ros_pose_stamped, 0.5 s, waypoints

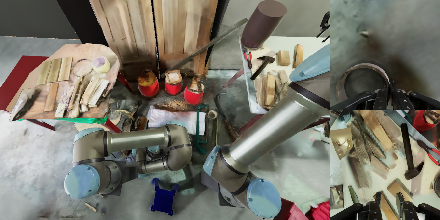R 696 -700 822, 7 -9 -99, 79 62 0, 28. L 189 128 17, 0 0 -100, 53 85 0, 7. Camera 79 0 1292, 38 6 -92, 7 -100 -4
right_pose: {position: {x: 0.6959, y: -0.7002, z: 0.8224}, orientation: {x: 0.438, y: 0.897, z: -0.024, w: 0.051}}
right_gripper: {position: 0.0281}
left_pose: {position: {x: 0.1893, y: 0.1284, z: 0.0172}, orientation: {x: 0.276, y: 0.961, z: 0.001, w: 0.000}}
left_gripper: {position: 0.0068}

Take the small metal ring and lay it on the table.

right_pose: {position: {x: 0.6958, y: -0.7002, z: 0.8225}, orientation: {x: 0.438, y: 0.897, z: -0.024, w: 0.051}}
right_gripper: {position: 0.0279}
left_pose: {position: {x: 0.2958, y: 0.1100, z: 0.1743}, orientation: {x: 0.300, y: 0.939, z: -0.049, w: 0.161}}
left_gripper: {position: 0.0000}
